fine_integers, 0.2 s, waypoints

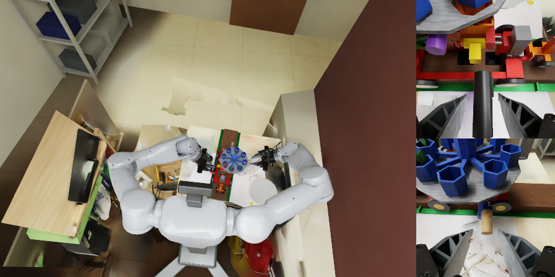R 404 -262 117, 6 70 -71, 100 -9 0, 31. L 354 -24 78, -3 -50 -87, -100 8 -1, 39. Camera -155 -47 1355, 48 3 -88, 10 -99 2
40405,-26242,11736,-18474,-16949,-7646,3133,35354,-2446,7791,18396,-20044,4985,3909

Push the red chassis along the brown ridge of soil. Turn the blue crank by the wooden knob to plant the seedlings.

40420,-25917,11347,-18484,-16947,-7671,3172,35215,-2831,7410,18344,-20047,4976,3982
